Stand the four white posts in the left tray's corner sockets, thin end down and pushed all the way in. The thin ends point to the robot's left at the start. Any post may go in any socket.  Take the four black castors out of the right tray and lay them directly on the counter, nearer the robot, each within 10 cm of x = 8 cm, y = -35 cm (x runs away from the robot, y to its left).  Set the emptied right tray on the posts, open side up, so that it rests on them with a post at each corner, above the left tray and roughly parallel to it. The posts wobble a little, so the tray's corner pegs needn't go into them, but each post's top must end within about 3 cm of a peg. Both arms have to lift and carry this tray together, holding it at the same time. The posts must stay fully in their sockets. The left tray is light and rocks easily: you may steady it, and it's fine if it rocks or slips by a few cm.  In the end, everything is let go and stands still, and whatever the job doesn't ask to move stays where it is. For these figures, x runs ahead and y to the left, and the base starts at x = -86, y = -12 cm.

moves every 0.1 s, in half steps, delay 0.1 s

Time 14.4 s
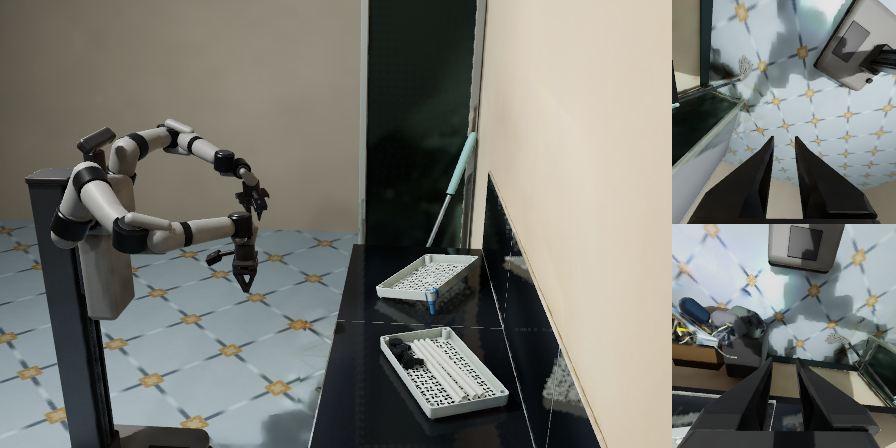C520 R436711685500600500496500600029e375646630 L431693780504599514408509463025e357626810

B518492499
B518492498
B518492498
B518492499
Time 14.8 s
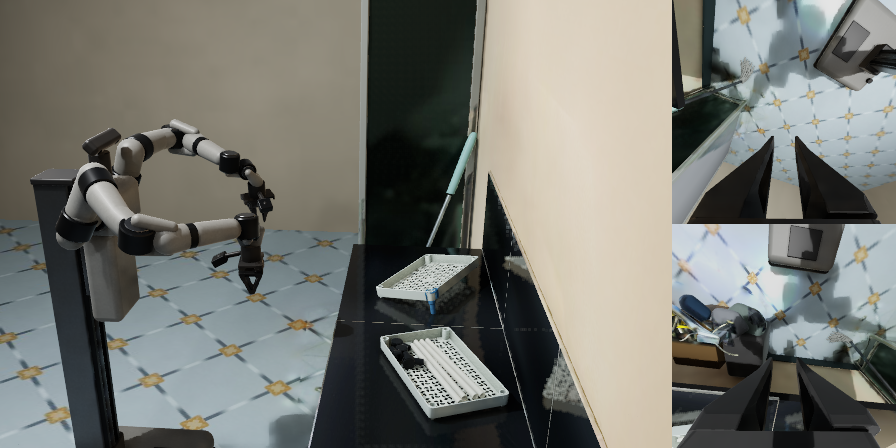C520 R441711682500600500496500600029e380646627 L436693777504599514407509463025e362626808

B518492499
B517492499
B517492499
B517493499
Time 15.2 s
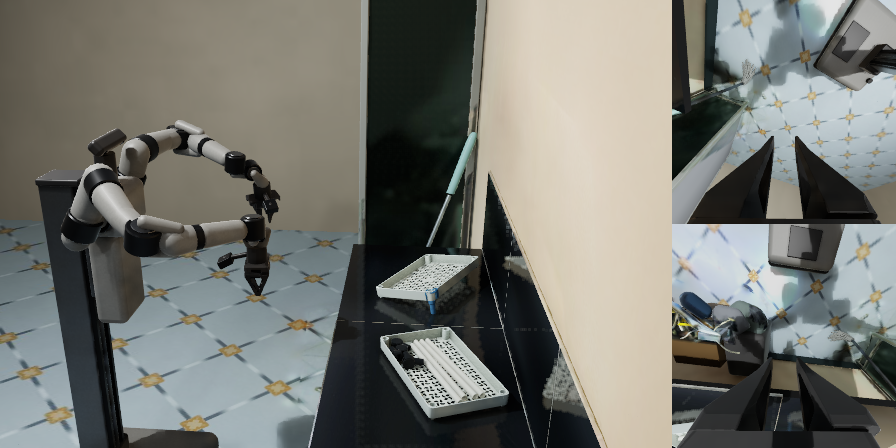C520 R445711680500600500496500600029e384646625 L441693775504599514407509463025e367626805

B518493498
B518493498
B518492498
B518492499
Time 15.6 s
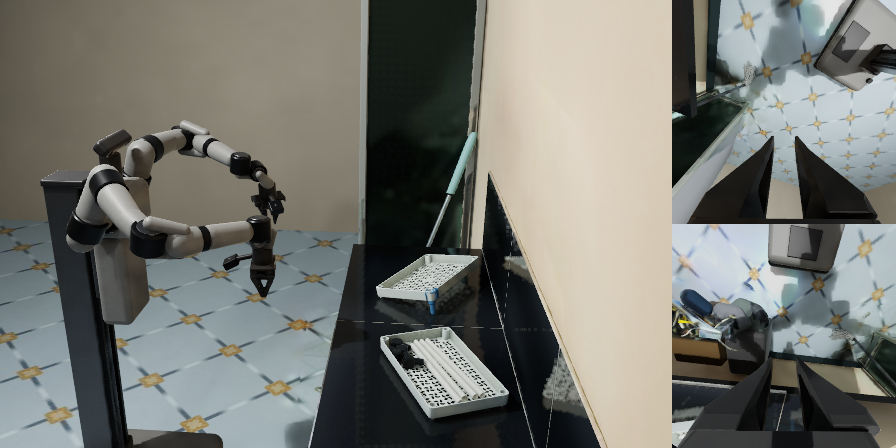C520 R449711677500600500496500600029e388646623 L445693772504599513407509464025e371626803

B518492499
B518492499
B518492499
B518492498
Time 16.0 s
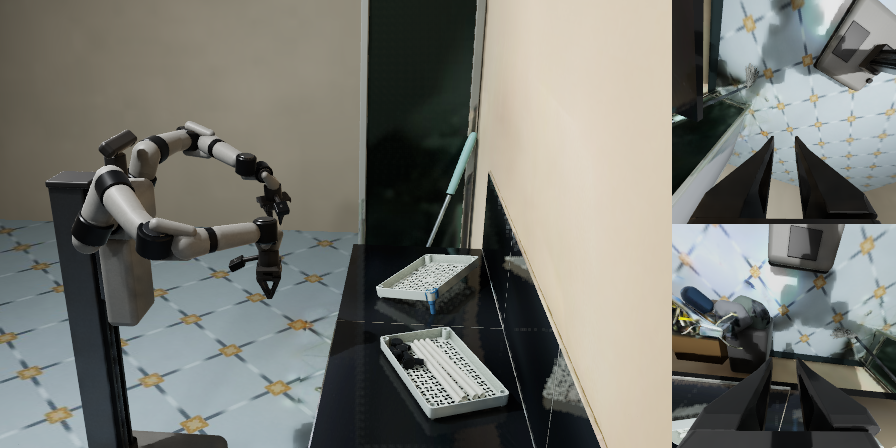C520 R454711675500600500497500600029e393646620 L450693770504599513407509464025e376626801

B518492499
B518492499
B518492499
B517493499
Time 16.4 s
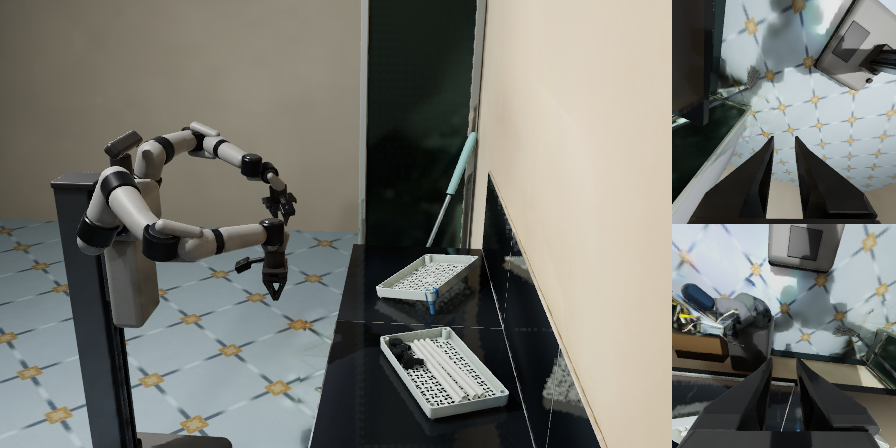C520 R458711672500600500497500600029e397646618 L455693767504599513407509464025e381626798

B517493498
B517493498
B518492498
B518492499
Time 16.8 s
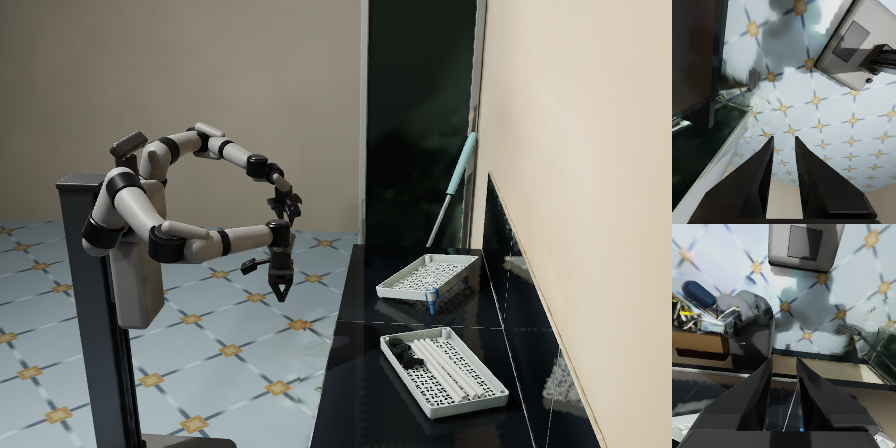C520 R463711669500600500497500600029e401646615 L459693765504599513407509464025e385626796

B518492499
B518492499
B518492498
B518492499
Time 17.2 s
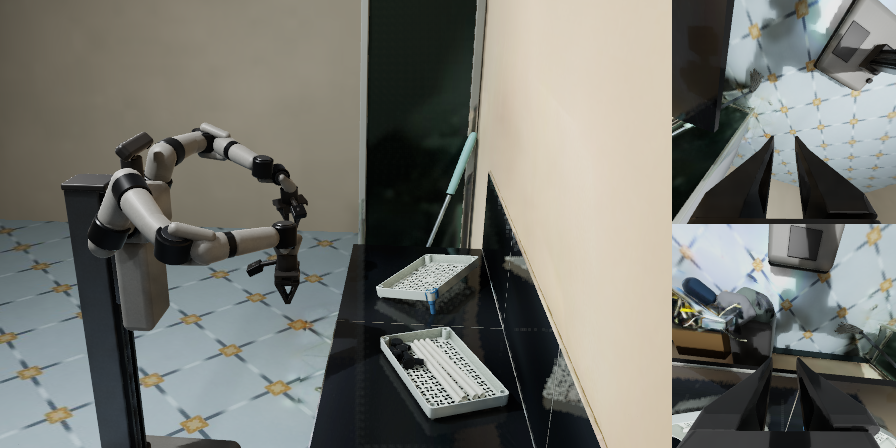C520 R467711667500600500497500600029e405646613 L464693762504599513407509465025e390626794

B518492499
B518492499
B518492498
B518492498
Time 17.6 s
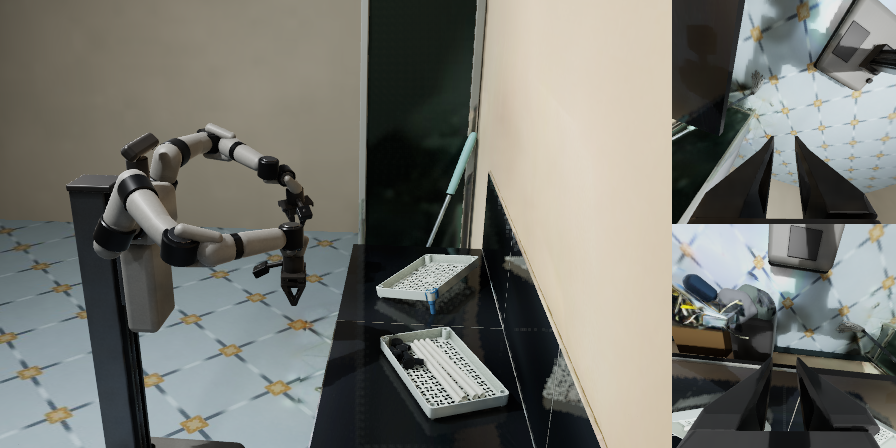C520 R472711664500600500498500600029e410646610 L468693759504599513407509465025e395626791

B518493499
B518493499
B517493499
B517492499
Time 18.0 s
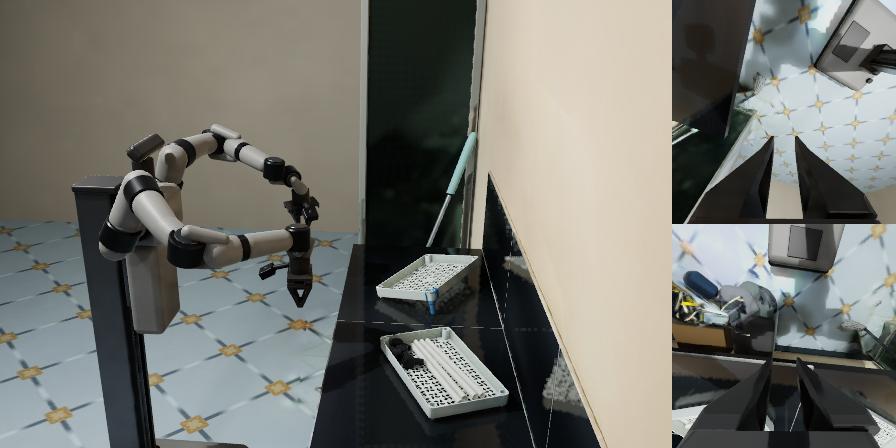C520 R476711662500600500498500600029e414646608 L473693757504599513407509465025e400626789

B517492498
B518492498
B518492498
B518492499
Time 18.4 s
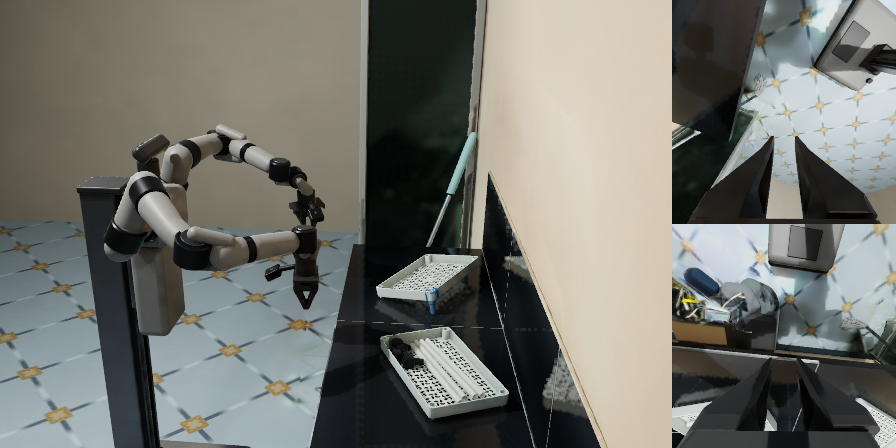C520 R480711659500600500498500600029e418646606 L478693754504599513407509465025e404626786

B518492499
B518492499
B518492499
B518492499
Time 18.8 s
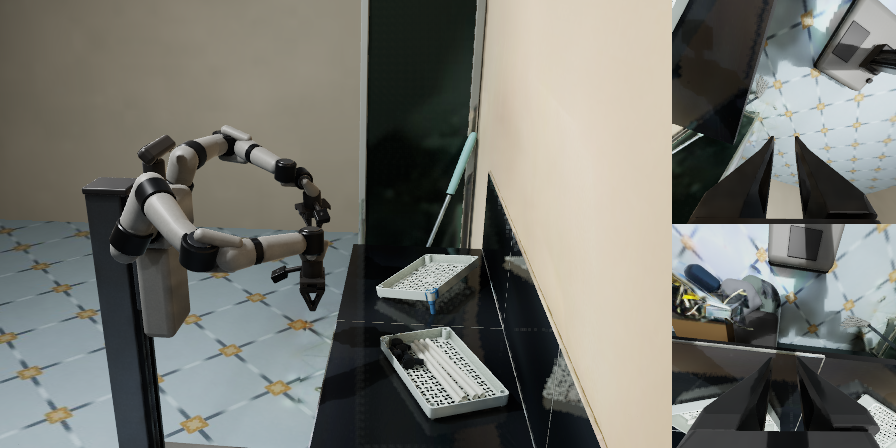C520 R485711656500600500498500600029e422646603 L482693751504599513407509466025e409626784

B518493498
B518493498
B518493499
B518492499
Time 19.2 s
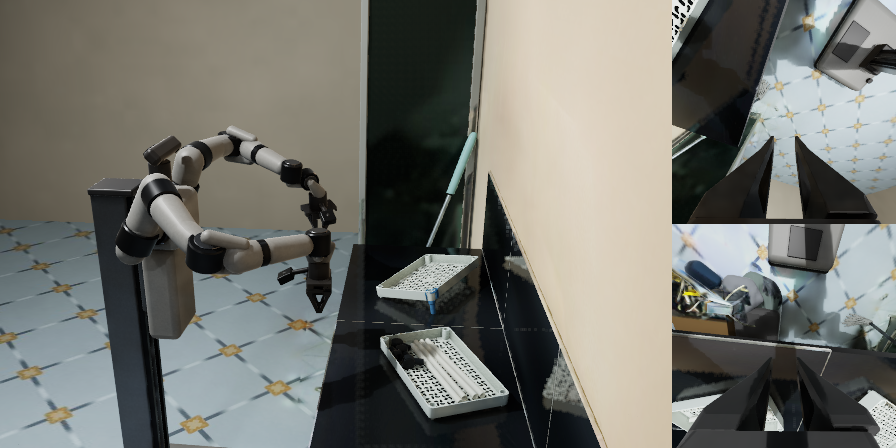C520 R489711654500600500499500600029e427646600 L487693749504599513406509466025e414626781

B517492499
B517492499
B517492498
B518492498
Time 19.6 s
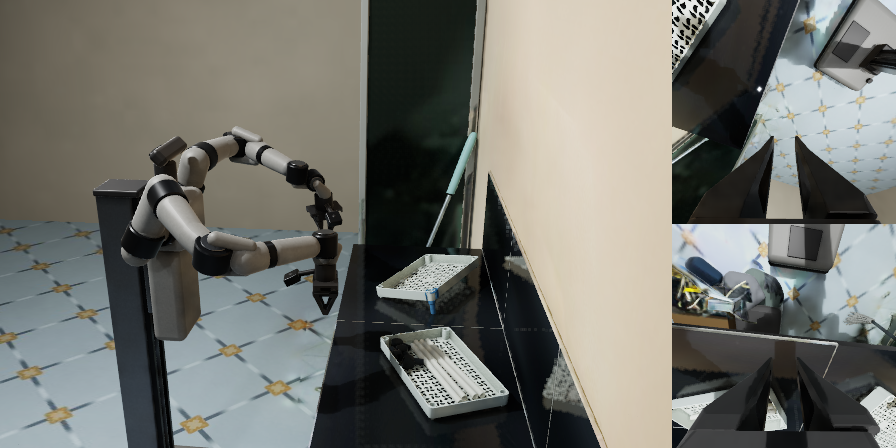C520 R493711651500600500499500600029e431646598 L492693746504599513406509466025e418626779

B518492498
B518492499
B518492499
B518493499
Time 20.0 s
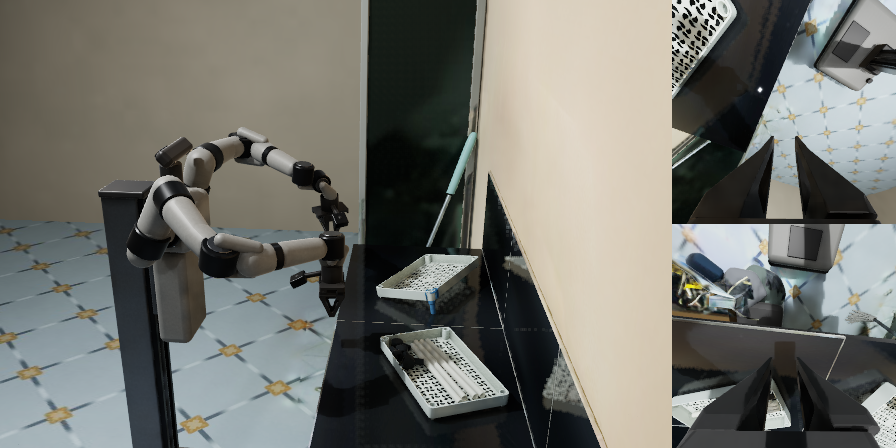C520 R498711648500600500499500600029e435646595 L496693743504599513406509466025e423626776

B518493499
B518493499
B518492499
B518492499
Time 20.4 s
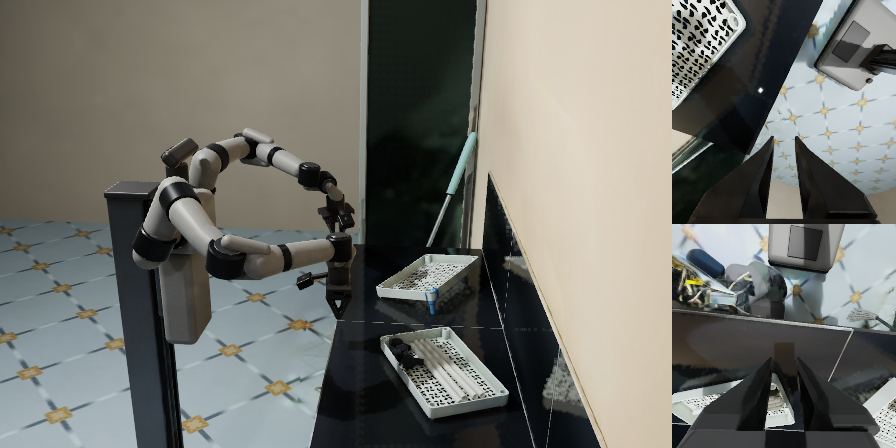C520 R502711646500600500499500600029e439646593 L501693741504599513406509467025e428626774

B518492498
B518492498
B518492498
B517492499
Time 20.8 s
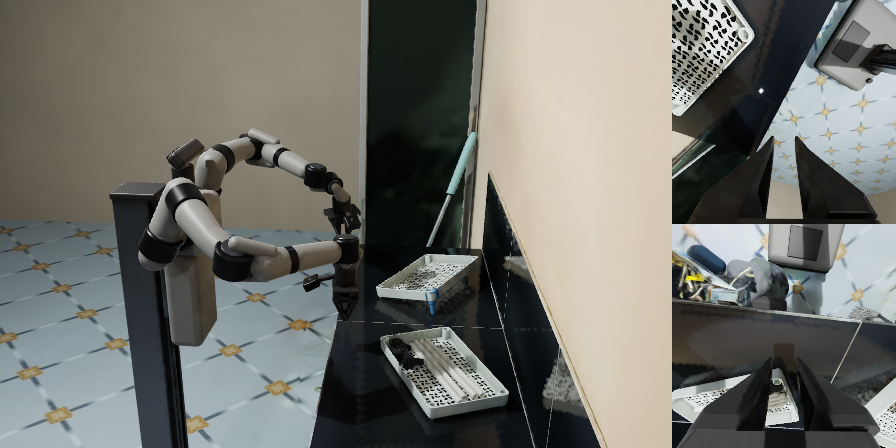C520 R506711643500600500500500600029e444646590 L505693738504599513406509467025e433626771

B517492499
B518492499
B518493499
B518493498
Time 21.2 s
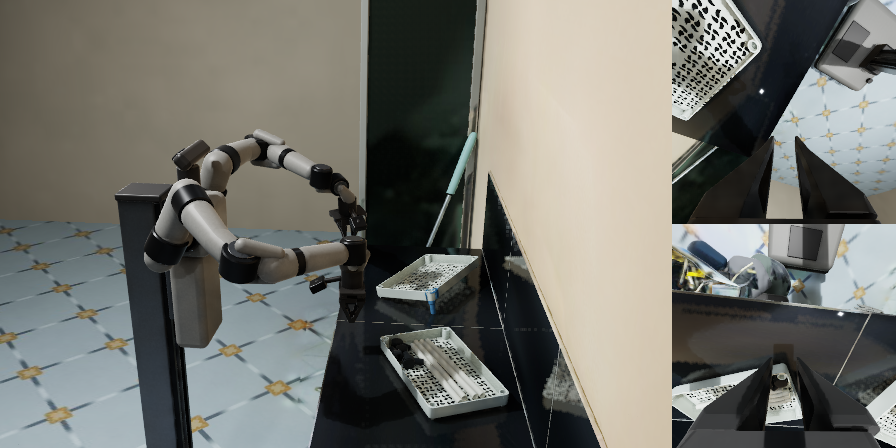C520 R511711640500600500500500600029e448646588 L510693735504599513406509467025e437626769

B518493498
B518492499
B518492499
B518492499
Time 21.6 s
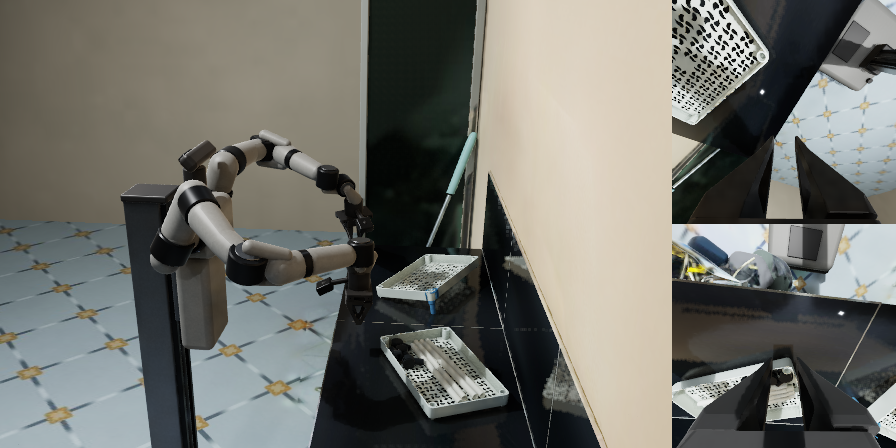C520 R515711637500600500500500600029e452646585 L515693733505599513406509467025e442626766

B518492499
B518492498
B518492498
B518492499
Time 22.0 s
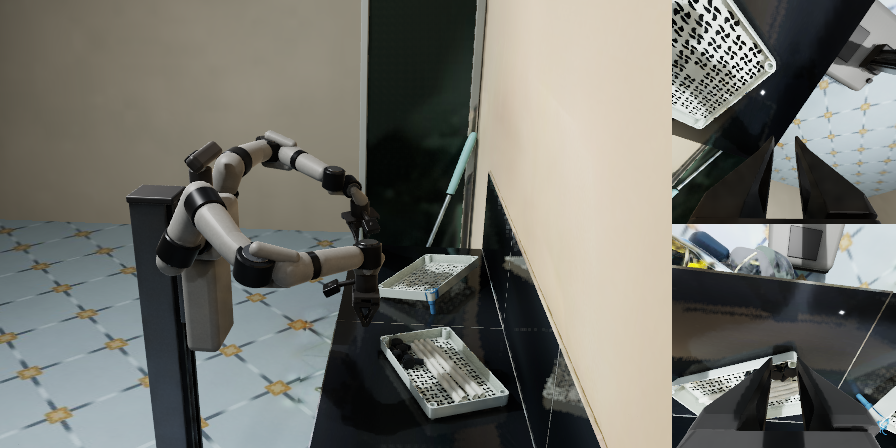C520 R519711635500600500500500600029e456646583 L519693730505599513406509468025e446626764

B517492499
B517493499
B517493499
B518493498
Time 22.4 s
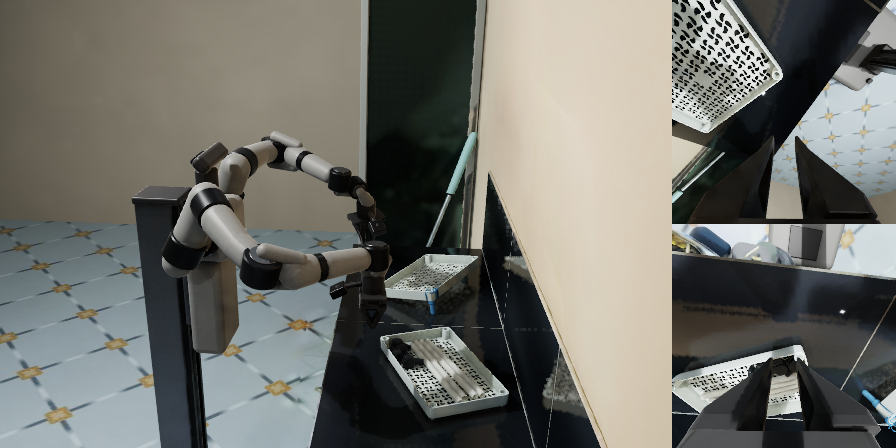C520 R524711632500600500501500600029e460646580 L524693727505599513406509468025e451626761

B518492499
B518492499
B518492498
B518492498
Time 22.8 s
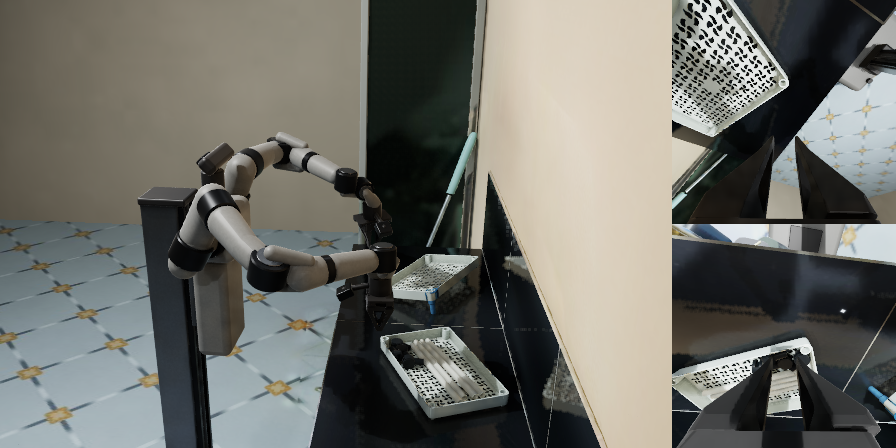C520 R528711629500600500501500600029e464646578 L528693724505599513406509468025e456626759

B518492499
B518492499
B518492499
B518492498
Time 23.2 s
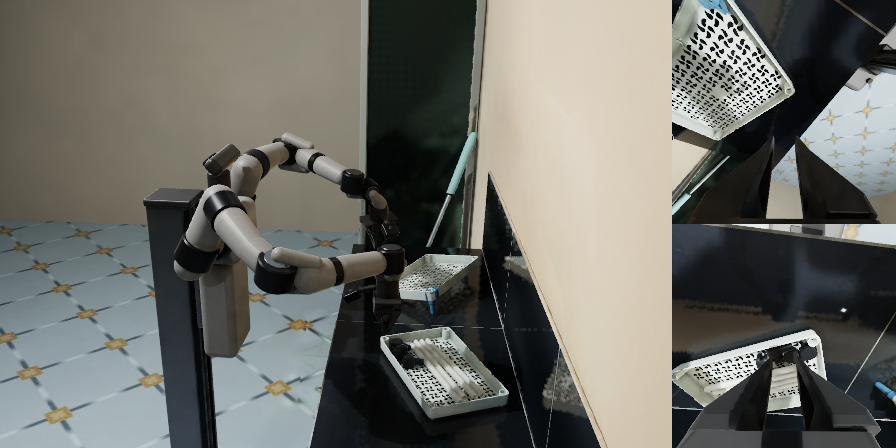C520 R532711626500600500501500600029e469646575 L533693722505599513406509468025e460626756

B518493499
B518493499
B518493499
B518492498
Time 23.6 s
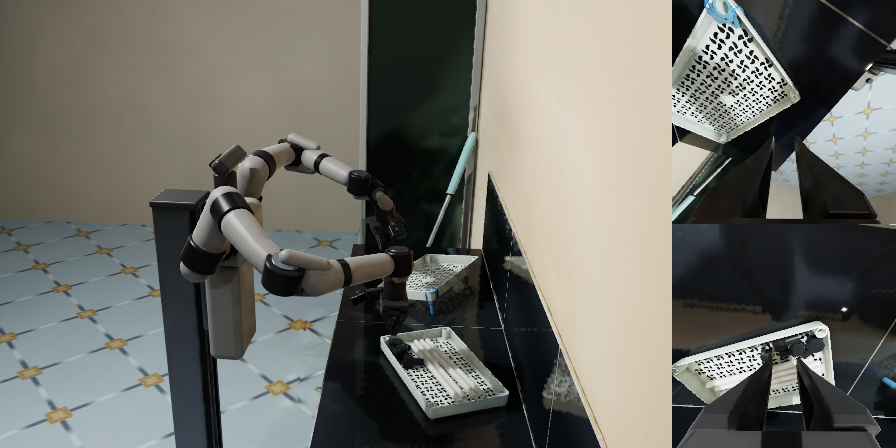C520 R537711624500600500501500600029e473646572 L537693719505599513406509468025e465626754

B517492498
B517492499
B517492499
B518492499
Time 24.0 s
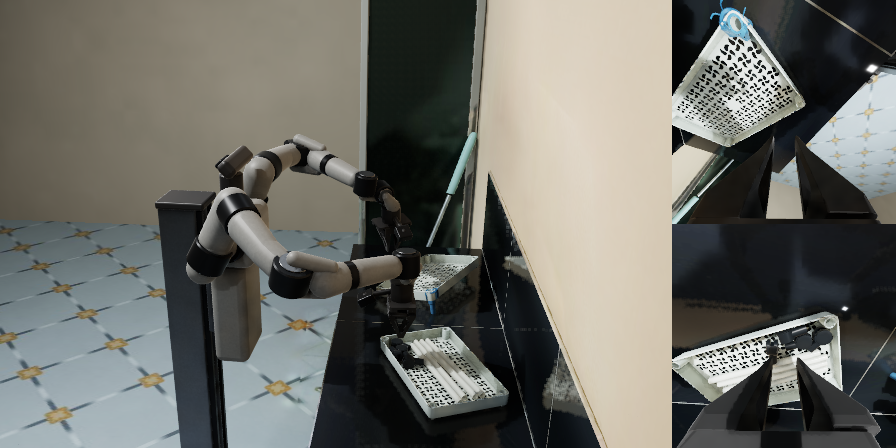C520 R541711621500600500502500600029e477646570 L542693716505599513405509469025e470626751

B518492499
B518492498
B518493498
B513495499
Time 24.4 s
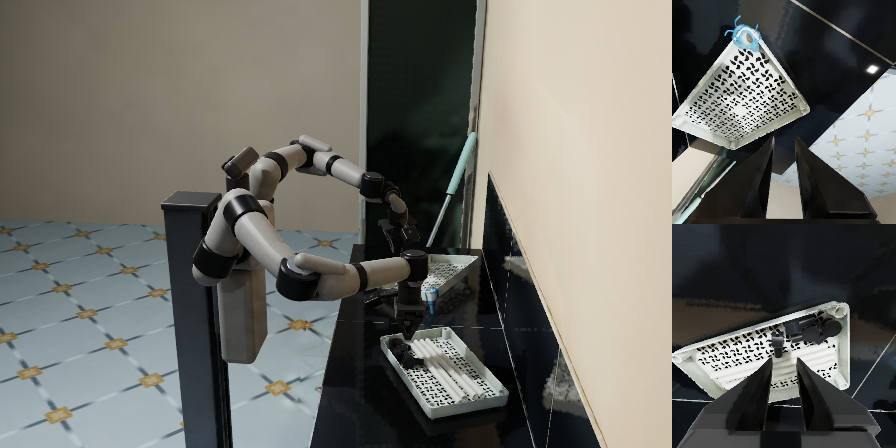C520 R545711618500600500502500600029e481646567 L546693713505599513405509469025e474626748

B509496500
B505498500
hold
hold
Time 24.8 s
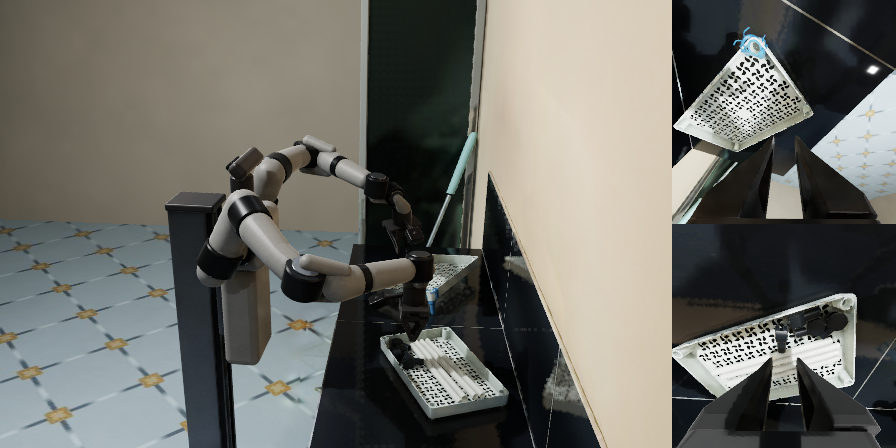C520 R548711617500600500502500600029e483647566 L549693712505599513405509469025e477626747

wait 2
R499522496
R499546492
R495554495
R494548499e503514504
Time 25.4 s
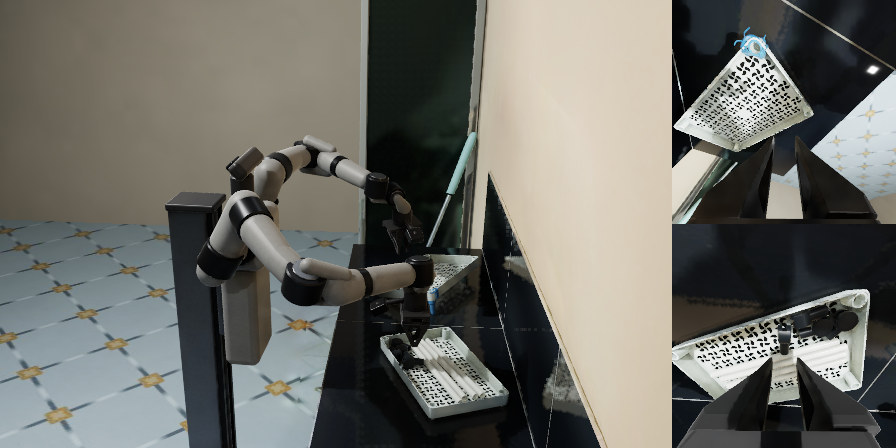C520 R548716615501600499502501600029e483648565 L549693712505599513405509469025e477626747

R498524502e503500504
R498506502
R501496504
R501498504
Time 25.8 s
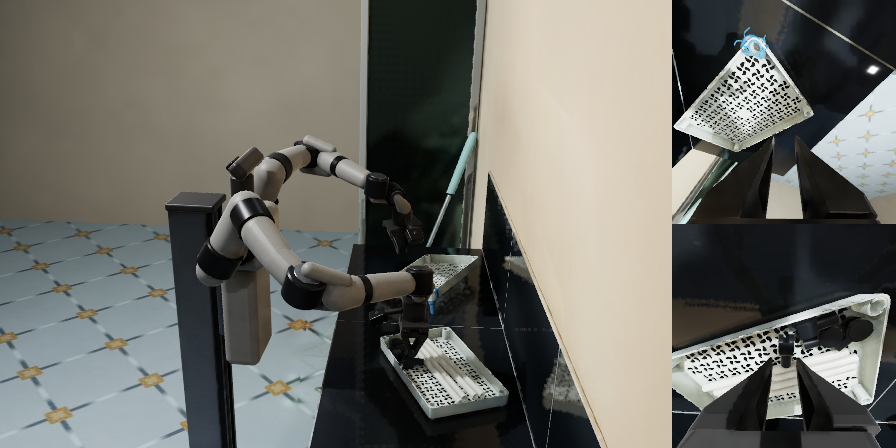C520 R548721615500600500503500600029e484650566 L549693712505599513405509469025e477626747

hold
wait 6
R496516503
R495532505
R493540505
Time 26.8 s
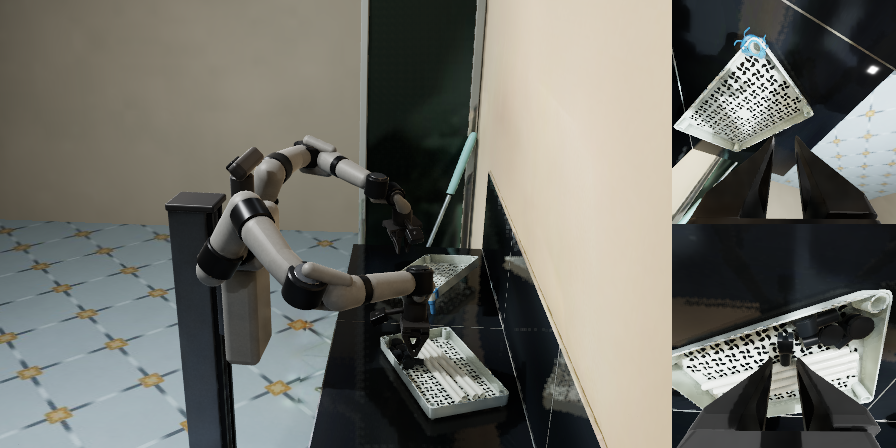C520 R549722615501600499503501600029e484651566 L549693712505599513405509469025e477626747

R493540505
R495526505
R496518501
R498508500
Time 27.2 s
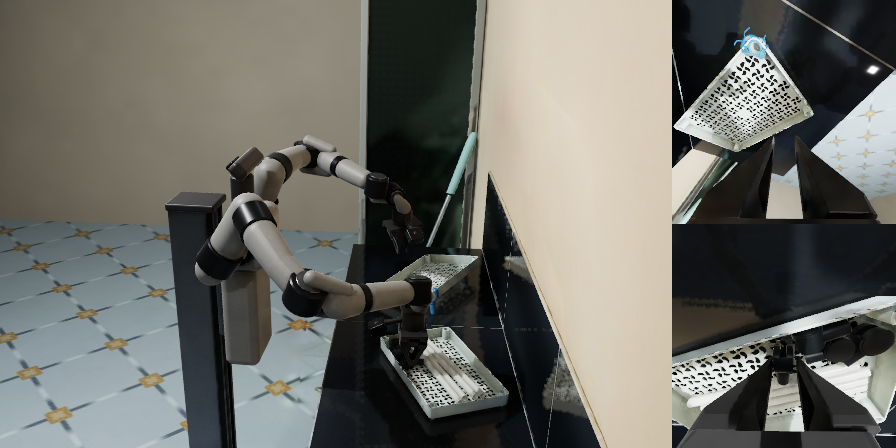C520 R548728616501600500502500600029e484655566 L549693712505599513405509469025e477626747

R498504500
R498500500500500502494
R498500500500500502494
R498500500500500500489
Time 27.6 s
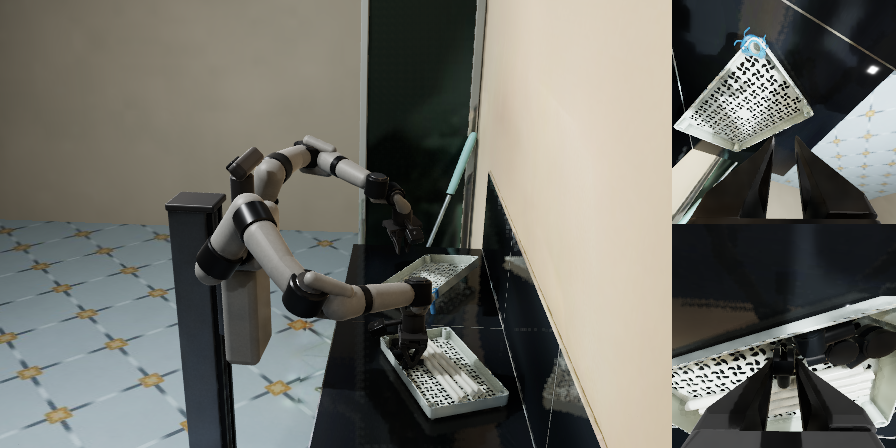C520 R548729615500600499503501600025e484655566 L549693712505599513405509469025e477626747

R498498500500500500489
R498500500500500500489
R498498500500500500494
R496500501500500502494
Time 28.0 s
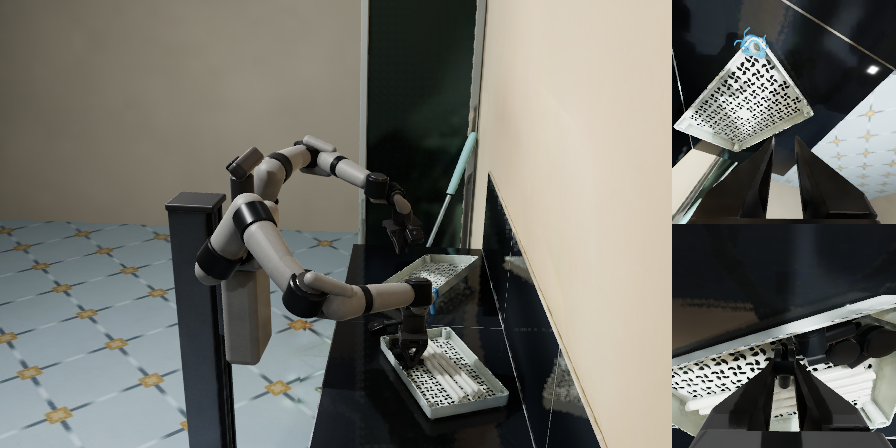C520 R548729615500600499503501600021e484655566 L549693712505599513405509469025e477626747

R496484501500500502494
R498470500500500500504
R500442498
R500420498
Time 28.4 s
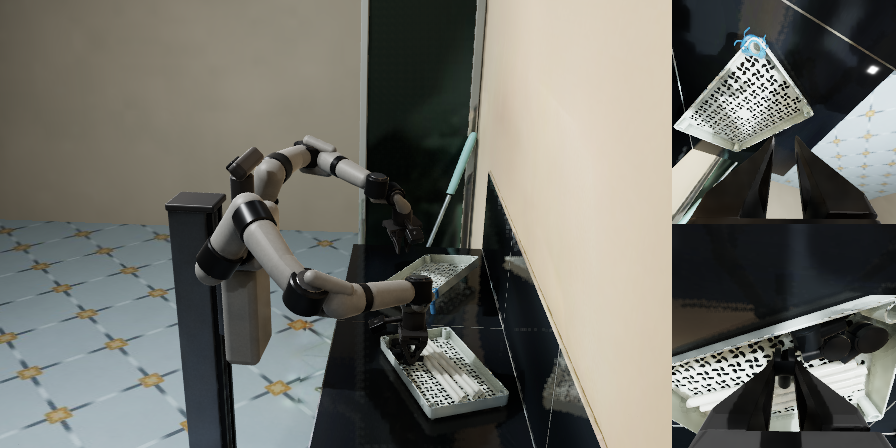C520 R548726617500600501503499600021e484654566 L549693712505599513405509469025e477626747

R501444494
R499478494
R493500497
R493502497
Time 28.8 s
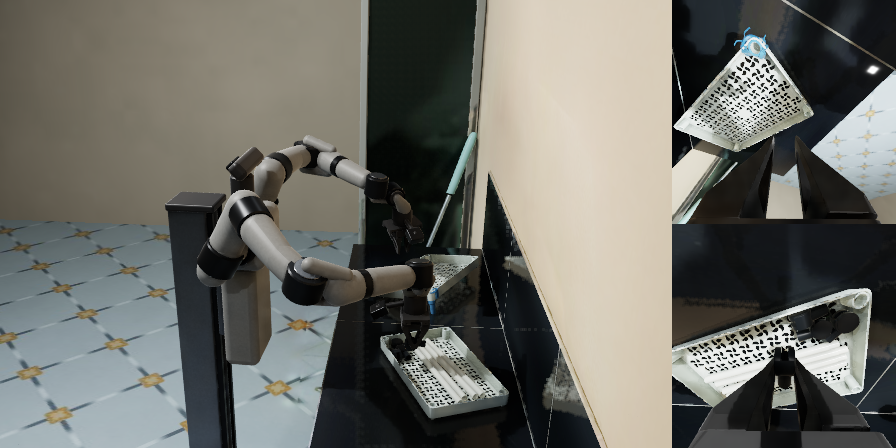C520 R549717616501600500503500600021e484648566 L549693712505599513405509469025e477626747

R493502497
R493502497
R493502497
R493502497
R494502499
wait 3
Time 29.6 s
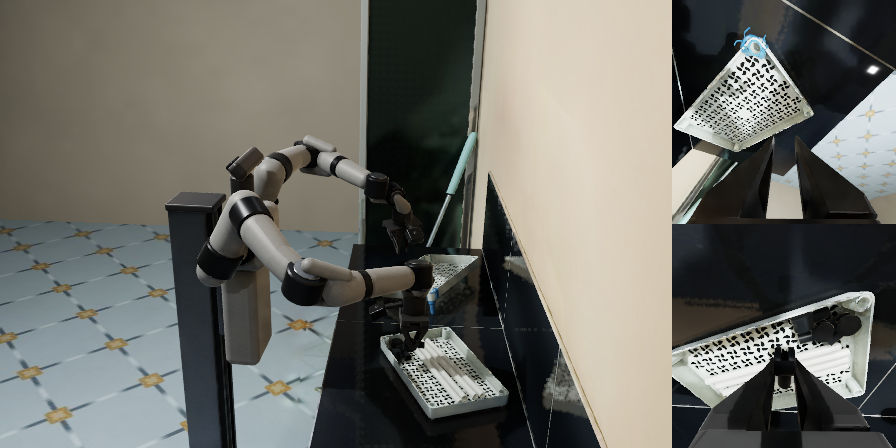C520 R548718616501600500503500600021e483648566 L549693712505599513405509469025e477626747

hold
R468498531
R438498559
R422496576
R431490570
R433488566
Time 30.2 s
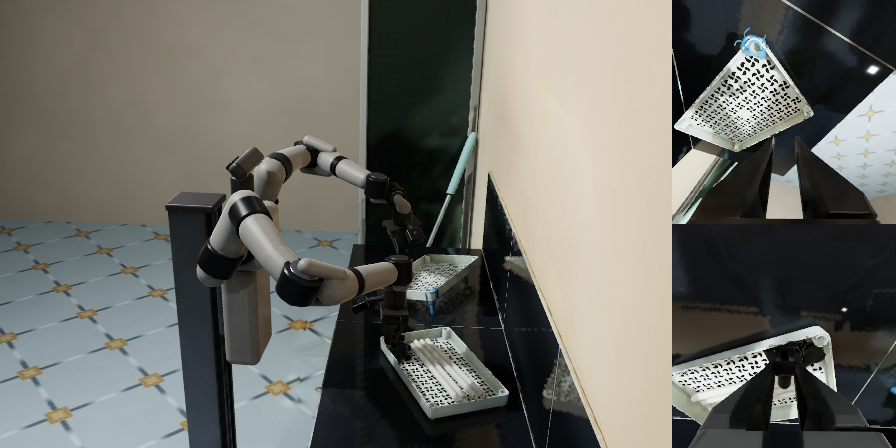C520 R535719628500600500502500600021e481647564 L549693712505599513405509469025e477626747

R431492568e499476506
R437500566e506480511
R446502562
R470516545
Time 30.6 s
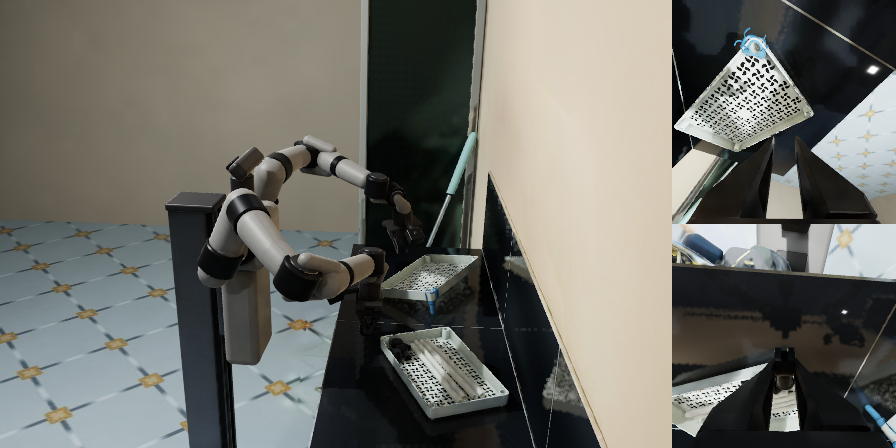C520 R520719641498600499504501600021e480646564 L549693712505599513405509469025e477626747

R489534522
R505546507
R505552503
R503538506
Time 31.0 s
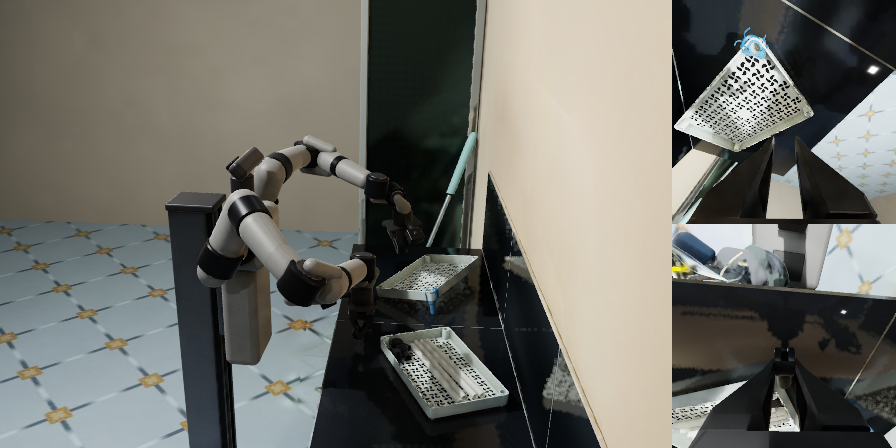C520 R517727645500600499503501600021e482649566 L549693712505599513405509469025e477626747

R503524506
R507508505
R507500503
R505498503
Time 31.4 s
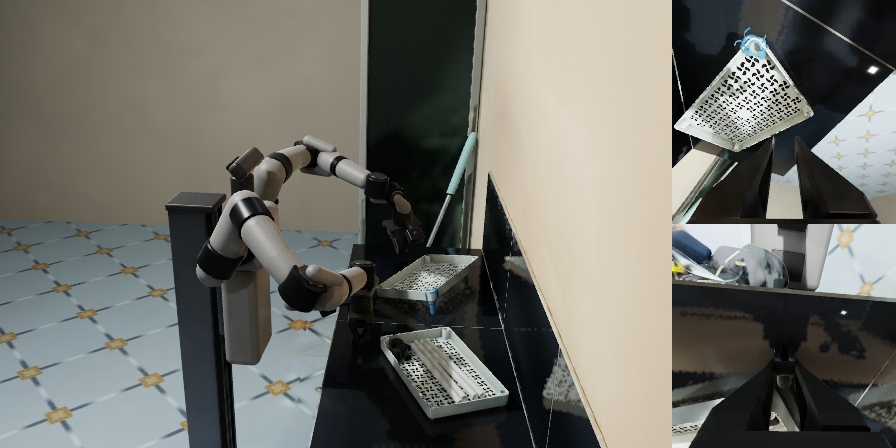C520 R516731645499600499503501600021e483652567 L549693712505599513405509469025e477626747

R507498503
R507498503
R507498503
R507498503
R505498503
R505498503
R502498502
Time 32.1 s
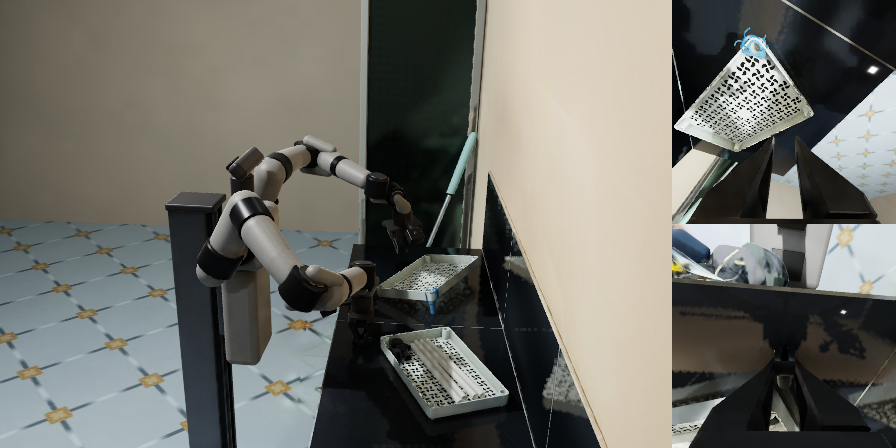C520 R517731645500600500503500600021e483652567 L549693712505599513405509469025e477626747

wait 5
R502496500500500500514
R502496500500500500511
R500496500500500500507
R500494500
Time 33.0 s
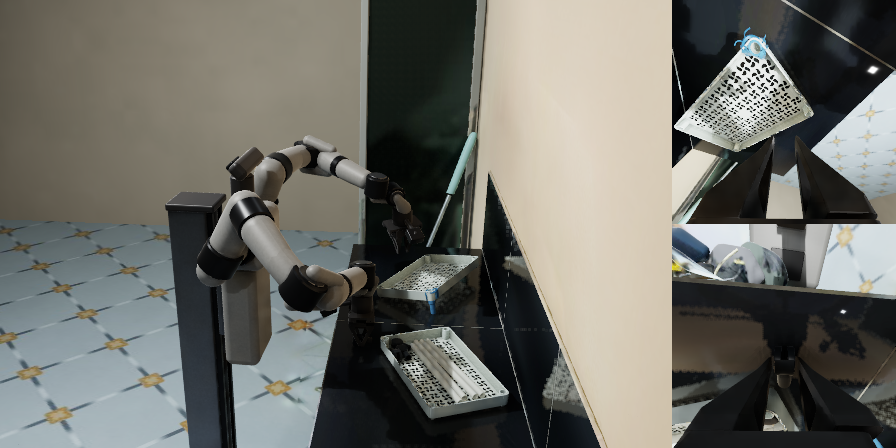C520 R517731645500600500503500600032e483652567 L549693712505599513405509469025e477626747

R500484500
R502474500
R502444500
R506416499
R525420480499492496530
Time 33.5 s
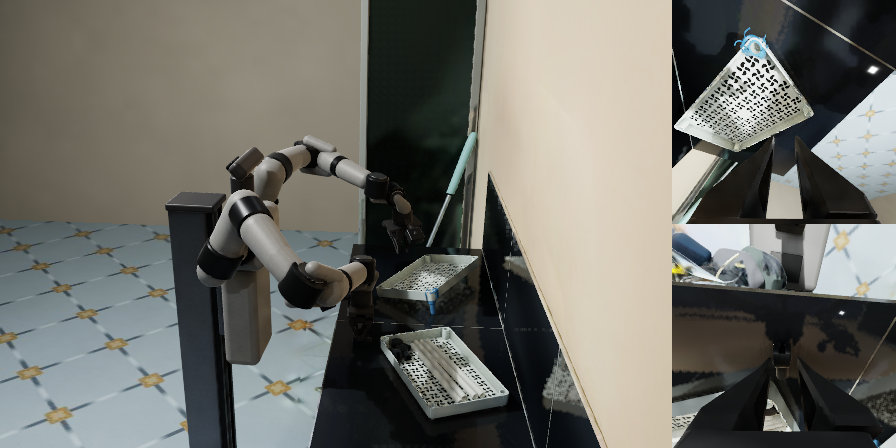C520 R516725646499600500503500600032e483650566 L549693712505599513405509469025e477626747

R539442464500484498530
R560472439498480500518e498466500
R572484427498474498500e505480505
R580486426500470498500
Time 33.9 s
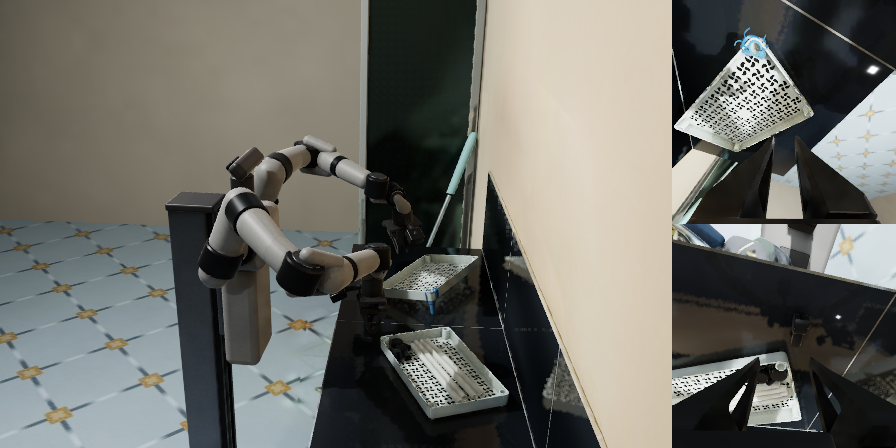C520 R525716638499600500490500600061e482643566 L549693712505599513405509469025e477626747

R579488432500470498500
R550506456500480500500
R526518482502488502500
R506526499502492502500
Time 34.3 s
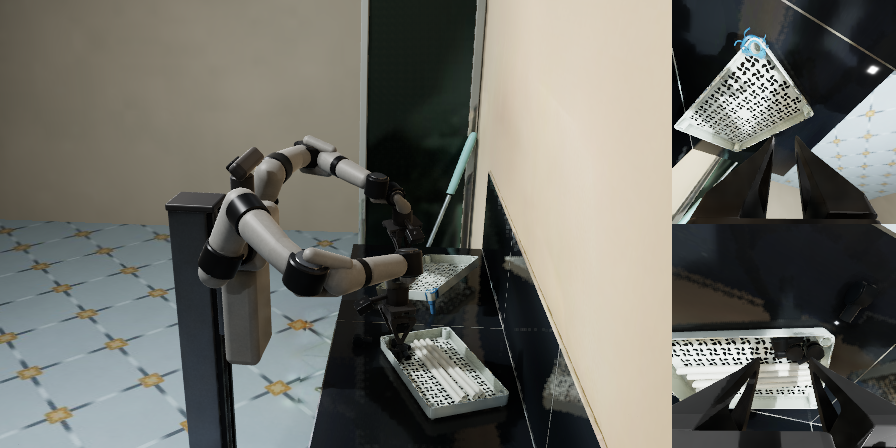C520 R538716625501600499474501597061e484644568 L549693712505599513405509469025e477626747

R504528501
R501514504
R501500506
R503492504
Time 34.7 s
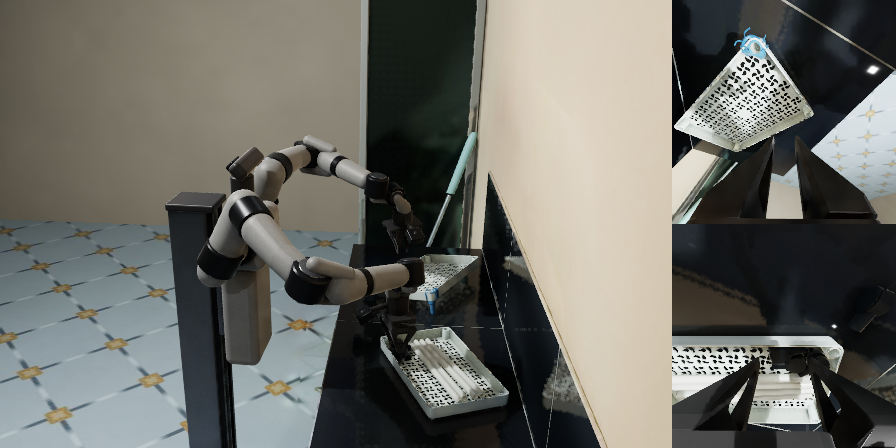C520 R538722624499600499472501596061e486649568 L549693712505599513405509469025e477626747

R504492501
R504492501
R504490501
R504492501
R504492501
R504492501
R504492501
R504492501
R504492501
R502494502
R502494502
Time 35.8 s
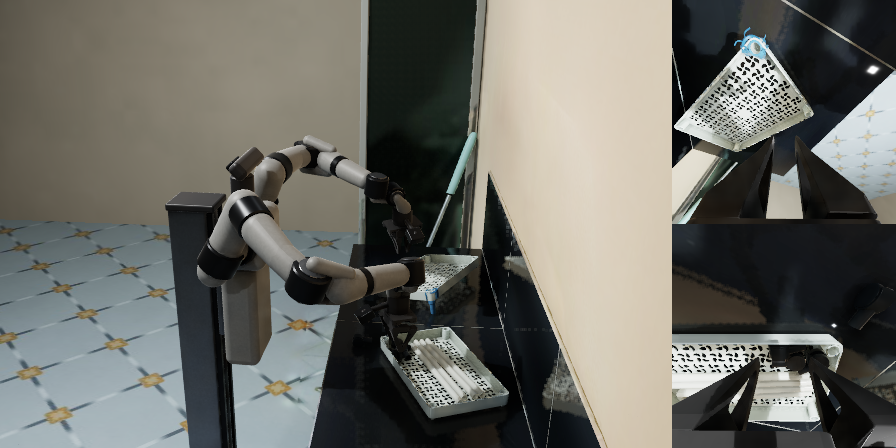C520 R539721625500600500472500596061e486649568 L549693712505599513405509469025e477626747

R500496502
R498496502
hold
R496514503
R493528505500498500500
R491536505
R493534505
R499522504
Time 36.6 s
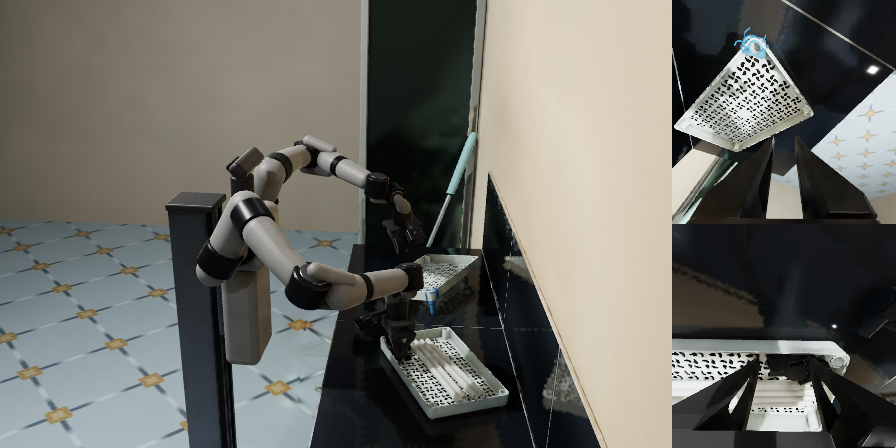C520 R538726625500600499471501596061e486652568 L549693712505599513405509469025e477626747

R501512504
R500504502
hold
R500500500500500500494
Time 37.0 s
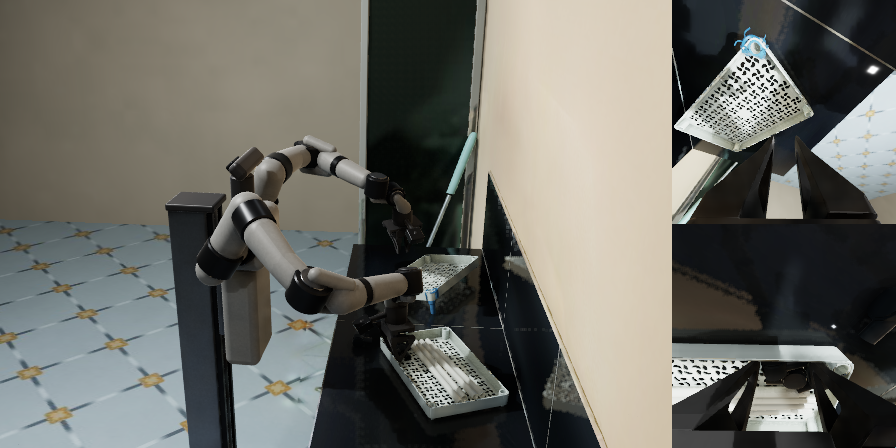C520 R538728625500600500470500596061e486654568 L549693712505599513405509469025e477626747

R500500500500500500494
R500500500500500502489
R500500500500500502489
R498500500500502500489
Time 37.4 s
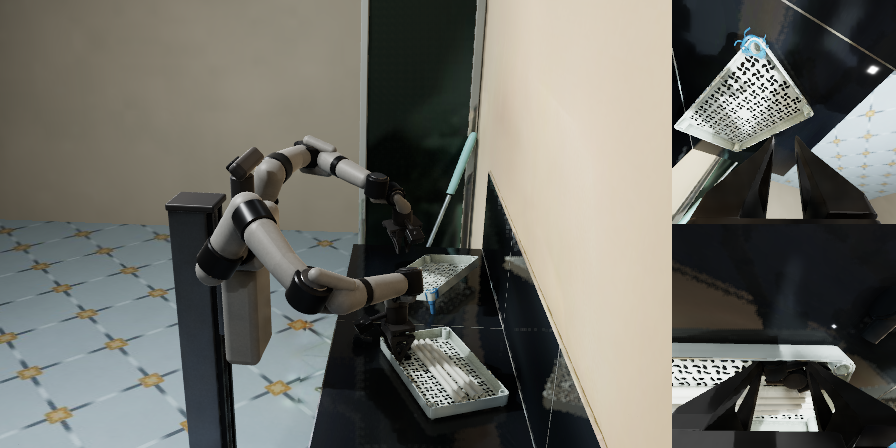C520 R538729625500600499471501596053e486654568 L549693712505599513405509469025e477626747

R496500501500500500494
R496500501500500502494
R498486498500500502494
R498474498500500502505
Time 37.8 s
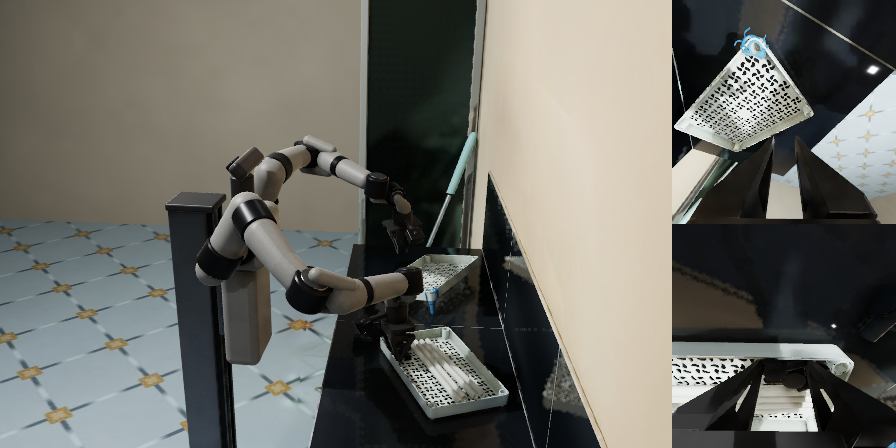C520 R538728626500600500471500596053e486654569 L549693712505599513405509469025e477626747

R498444498
R499424494
R501448490
R499480492
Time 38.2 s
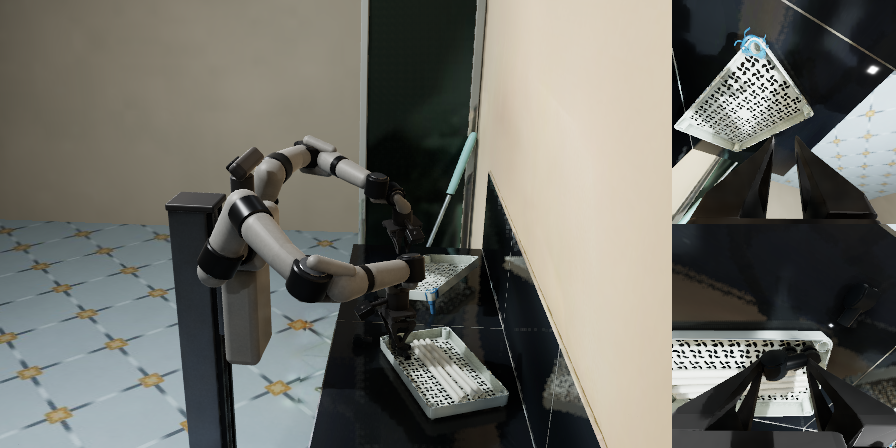C520 R539718627500600501471499596053e486648569 L549693712505599513405509469025e477626747

R493504493
R493504495
R493504495
R493504495
R493504495
R493504495
R493504495
R493502497
hold
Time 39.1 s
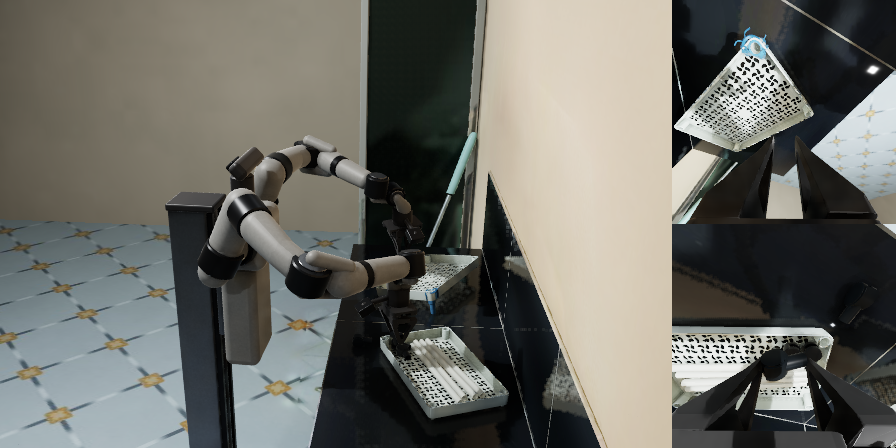C520 R539717626501600500471500596053e486646568 L549693712505599513405509469025e477626747

hold
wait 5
R459498512
R420498521
R416506522
